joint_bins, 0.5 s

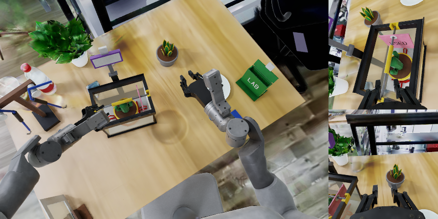R joints 2 9 -19 -120 13 45 -6, 514 -56 295, 90 34 -26, 35 -94 0, 26. L joints 44 112 -13 -109 -54 -6 -12, 467 245 226, 58 -54 -62, -82 -37 -44, 25. Camera 177 83 1025, 31 -6 -95, -18 -98 0

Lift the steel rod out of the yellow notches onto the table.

128 128 128 128 128 128 128 92 150 142 99 132 161 137 120 90
